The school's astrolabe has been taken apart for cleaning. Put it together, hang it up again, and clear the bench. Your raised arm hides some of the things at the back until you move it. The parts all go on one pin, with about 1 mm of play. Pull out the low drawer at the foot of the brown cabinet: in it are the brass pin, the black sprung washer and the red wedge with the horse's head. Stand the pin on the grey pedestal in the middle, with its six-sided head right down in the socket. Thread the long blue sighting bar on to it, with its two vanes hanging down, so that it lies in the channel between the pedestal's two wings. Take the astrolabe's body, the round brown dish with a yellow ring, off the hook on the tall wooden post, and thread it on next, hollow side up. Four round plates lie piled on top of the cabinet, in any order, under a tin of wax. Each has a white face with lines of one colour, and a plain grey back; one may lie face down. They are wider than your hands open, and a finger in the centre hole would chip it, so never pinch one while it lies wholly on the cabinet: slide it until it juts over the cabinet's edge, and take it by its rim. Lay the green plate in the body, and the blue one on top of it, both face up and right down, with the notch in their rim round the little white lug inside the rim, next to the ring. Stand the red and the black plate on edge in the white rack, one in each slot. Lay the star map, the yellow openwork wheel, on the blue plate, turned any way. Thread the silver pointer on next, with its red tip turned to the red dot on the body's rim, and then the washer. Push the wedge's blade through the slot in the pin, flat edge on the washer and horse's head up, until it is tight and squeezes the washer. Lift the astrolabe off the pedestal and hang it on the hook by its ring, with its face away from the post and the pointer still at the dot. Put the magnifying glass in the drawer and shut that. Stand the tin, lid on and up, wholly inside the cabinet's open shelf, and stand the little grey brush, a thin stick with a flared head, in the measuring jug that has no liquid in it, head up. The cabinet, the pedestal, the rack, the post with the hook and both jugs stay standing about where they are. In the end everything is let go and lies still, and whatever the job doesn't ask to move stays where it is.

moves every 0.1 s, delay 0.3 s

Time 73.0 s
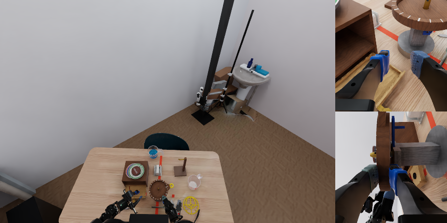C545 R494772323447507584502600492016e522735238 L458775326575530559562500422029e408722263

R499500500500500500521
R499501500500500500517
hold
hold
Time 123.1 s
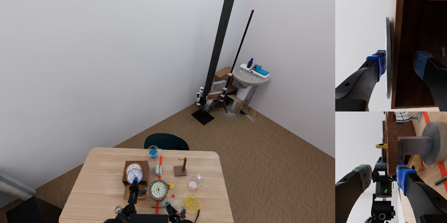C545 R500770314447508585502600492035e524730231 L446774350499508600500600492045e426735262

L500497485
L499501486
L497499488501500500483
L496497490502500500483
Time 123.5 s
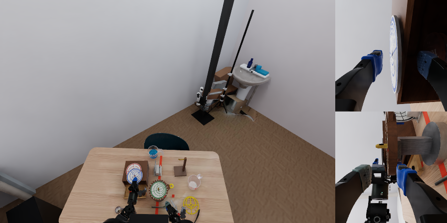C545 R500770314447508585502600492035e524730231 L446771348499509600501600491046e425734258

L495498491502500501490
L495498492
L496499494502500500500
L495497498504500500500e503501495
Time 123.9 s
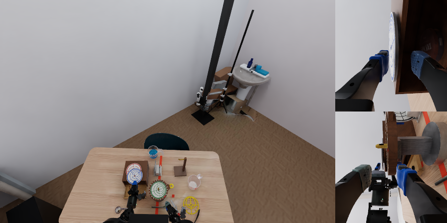C545 R500770314447508585502600492035e524730231 L446770344499507600501600493030e424733255

L493497500505500501500e505502497
L491498501505499500500
L497499500
hold
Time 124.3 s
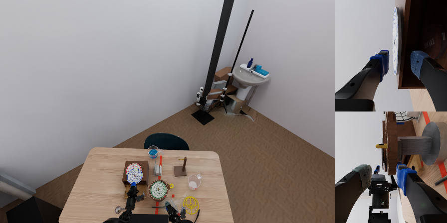C545 R500770314447508585502600492035e524730231 L444769343499503600500600497030e424732254

hold
hold
hold
L498499502501504500492
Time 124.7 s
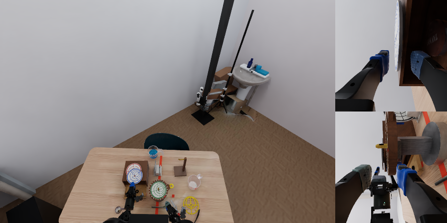C545 R500770314447508585502600492035e524730231 L443769342499500600500600500030e424732254

L497499502501509500492
L495501504500512501489
L493500507500513502493
L495499506500508502500e498499502
L496499503501502502484e504502498
L497500500500499500484
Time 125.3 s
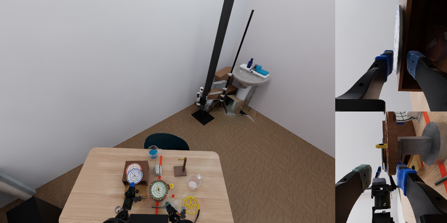C545 R500770314447508585502600492035e524730231 L443769343512500599502600500018e422731255

L502504497499500500495
L501502499
hold
hold
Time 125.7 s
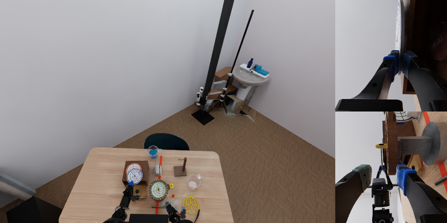C545 R500770314447508585502600492035e524730231 L441768345516499599499600501004e421731255

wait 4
L500489495
L500478490
L513478484499505501497
L522486481496509503497
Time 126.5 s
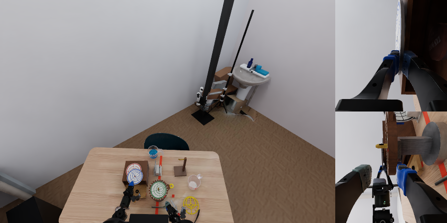C545 R500770314447508585502600492035e524730231 L441768344516500599500600500004e420731255

L525490483496510502497e499494484
L527493485497511502497e502497487
L529495486496510502497
L534496485496511502497
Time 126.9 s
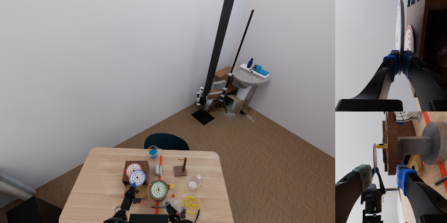C545 R500770314447508585502600492035e524730231 L450761338526503597497600497004e417727249

L535495485497512501497
L535496485496513502497
L533495486496512502497
L531494488497511501497
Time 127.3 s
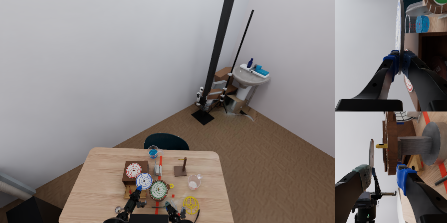C545 R500770314447508585502600492035e524730231 L460760334537509593494600493004e417726247

L527495490498510501497
L523496492498509501497
L518495494499507501497e495500510
L514495496500505501497e494499510
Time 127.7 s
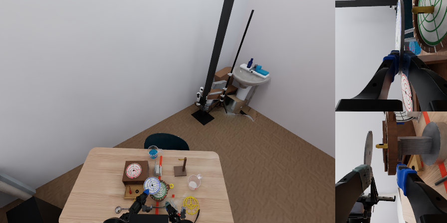C545 R500770314447508585502600492035e524730231 L472760328550516585489599488004e417726247

L508500498500503501497
L502505501
L502507501
L502506501501501500497
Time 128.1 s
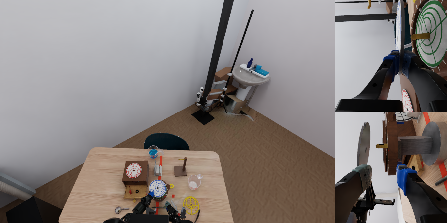C545 R500770314447508585502600492035e524730231 L480759325558518580488598487004e417727249

L502505500e496500509
L502506500e495500510
L502504501
L499501503
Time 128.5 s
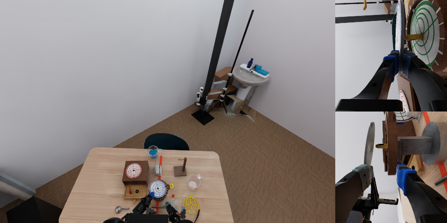C545 R500770314447508585502600492035e524730231 L481762325558518579487598487004e417727250

L499499502
L499498501
hold
hold
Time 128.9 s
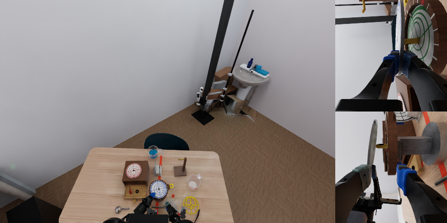C545 R500770314447508585502600492035e524730231 L481763325558518579487598487004e417728252

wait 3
L499500504
L499501506
L499501505
L500500502
hold
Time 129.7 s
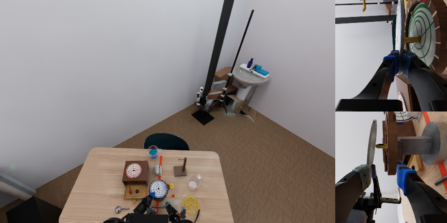C545 R500770314447508585502600492035e524730231 L481763325558518579487598487004e416728253

hold
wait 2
L499500501
L499502501
L500503501
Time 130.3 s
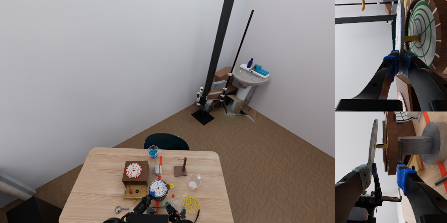C545 R500770314447508585502600492035e524730231 L480763326558518579487598487004e416728253

L500504500
L500503499e496499507
L501504499e496499508
L501504500
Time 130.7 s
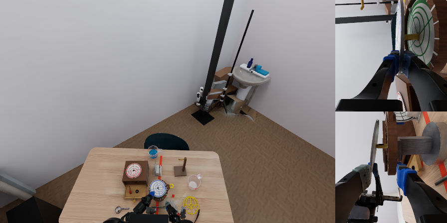C545 R500770314447508585502600492035e524730231 L480764326558519579486598487004e416728254

L499503501
hold
hold
hold
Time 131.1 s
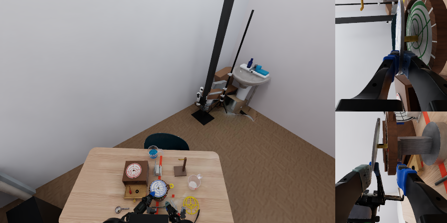C545 R500770314447508585502600492035e524730231 L480765327558518579487598487004e416728255

L500504499
L499507500
L499510500
L500512500
L500509500
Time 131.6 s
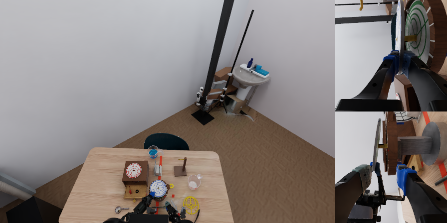C545 R500770314447508585502600492035e524730231 L480766327558518579487598488004e416728256

L500504500
L500501500499500501514
L500499500499500502509
L497499496499500501506e493495504
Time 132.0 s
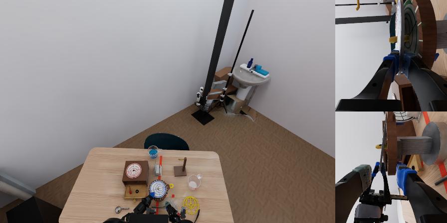C545 R500770314447508585502600492035e524730231 L480769327559517579487598488004e417729256

L494500493e491493502
L492502491
L492500492
L495501493
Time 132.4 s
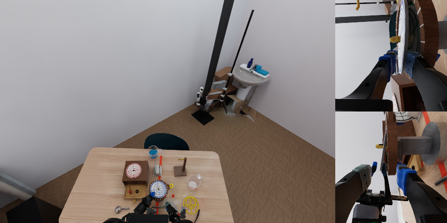C545 R500770314447508585502600492035e524730231 L480768326558518579487598487012e416728256

L495501493
L495500493
L494499492
L494499493
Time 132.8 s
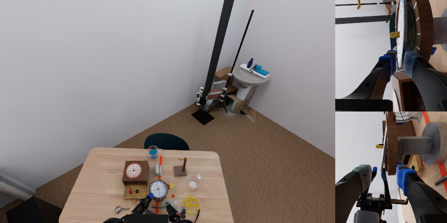C545 R500770314447508585502600492035e524730231 L477768324559518579487598488012e413726256

L494499493
L496500495
L497501496e496497503
L498501498e497498504
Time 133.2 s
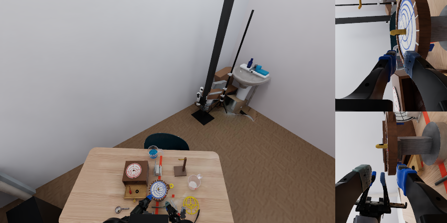C545 R500770314447508585502600492035e524730231 L476767322559518579487598488012e412725255

L500501498
hold
hold
hold
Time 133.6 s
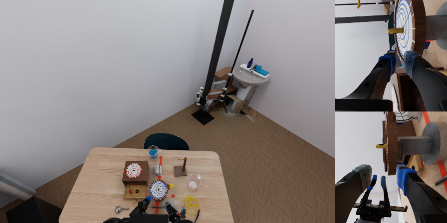C545 R500770314447508585502600492035e524730231 L475767321558518579487598487012e411724255

hold
L490499505500495499513
L481497510501491497513
L473497517502487497508
L471501521501484498500
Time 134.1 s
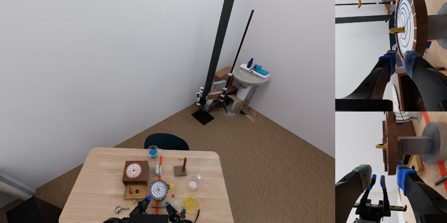C545 R500770314447508585502600492035e524730231 L474767321557518580487598487017e410723255

L471502522500482498500
L473501522500482498500
L474501521501483498500
L473503520501483498500e514510494
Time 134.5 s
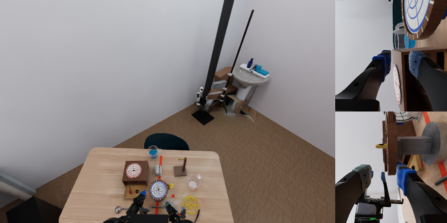C545 R500770314447508585502600492035e524730231 L464766328542514589493599488025e410723255

L483502512501489499500e512508493
L486504510501491499500
L487510509500491500500
L485508512501490500500
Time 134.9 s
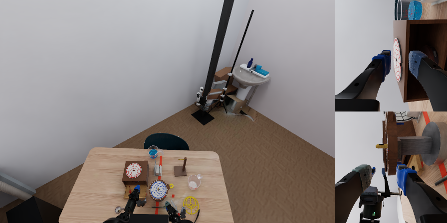C545 R500770314447508585502600492035e524730231 L453765337521511597498599489025e413726254

L488503512502492499500
L491503510502494500500
L493503508502495500500e512507500
L495503507502496500500e512507499
